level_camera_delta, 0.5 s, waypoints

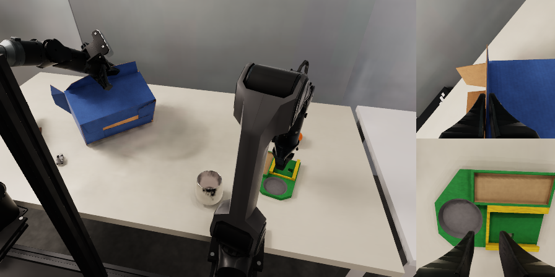R 210 561 573, 0 100 -2, 40 2 92, 28. L -290 412 823, 45 56 70, 51 48 -71, 3. Camera 630, 1 64 77, 100 -1 0

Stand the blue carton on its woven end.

R500500500500500500501 L534493461521506499497
